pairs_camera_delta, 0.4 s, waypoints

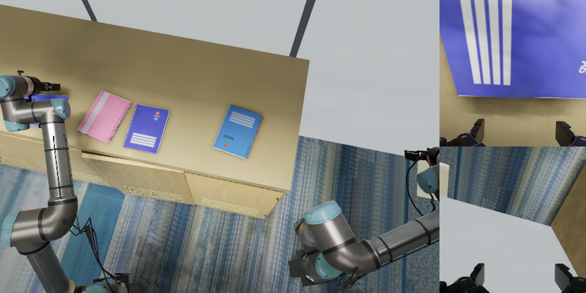R 783 20 1429, -7 -14 99, -99 9 -5, 88. L -717 -252 1499, 3 -17 99, -100 -6 2, 88. Camera 1753, 0 -35 -94

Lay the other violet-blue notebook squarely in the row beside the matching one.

L: position x=-5 y=+19 z=+19 rotation rx=+0.1 ry=-0.1 rz=-0.3
